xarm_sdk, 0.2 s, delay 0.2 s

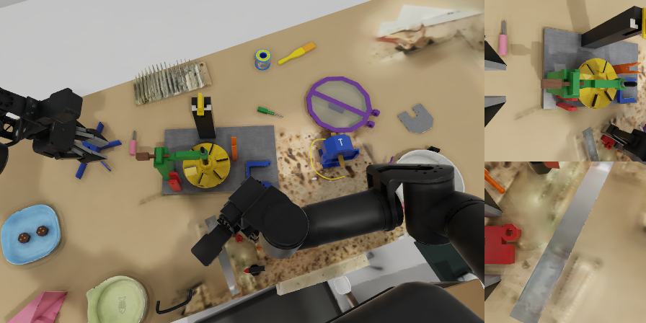R 297 -16 14, -2 2 -100, 91 41 -1, 60. L 544 217 169, -18 -47 -87, -94 34 1, 27. Camera 167 39 822, 33 -14 -93, -38 -92 0
right.set_servo_cartesian([297.3, -15.9, 13.9, -179.2, -1.4, 114.4])
right.set_gripper_position(478)
left.set_servo_cartesian([544.5, 217.1, 169.4, 179.3, -30.1, -109.3])
left.set_gripper_position(219)

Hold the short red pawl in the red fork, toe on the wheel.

right.set_servo_cartesian([295.9, -14.7, 13.2, -179.3, -1.9, 114.5])
right.set_gripper_position(163)
left.set_servo_cartesian([544.4, 217.1, 169.3, 179.3, -30.0, -109.2])
left.set_gripper_position(220)
